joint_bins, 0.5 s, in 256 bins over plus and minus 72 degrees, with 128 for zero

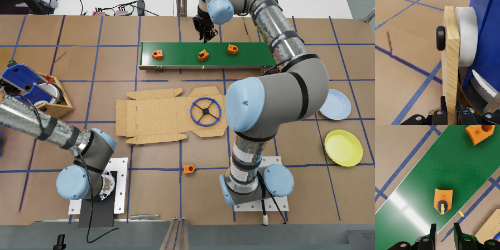R joints 100 -64 74 -102 -89 59, 647 -122 223, 0 0 -100, -74 -67 0, 24. L joints -23 -127 -85 -88 53 136, 485 784 70, 40 -63 -67, -84 -54 -1, 12. Camera -30 -29 987, 31 -1 -95, -1 -100 1

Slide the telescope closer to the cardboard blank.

128 128 128 128 128 128 70 124 128 129 125 132 133 0
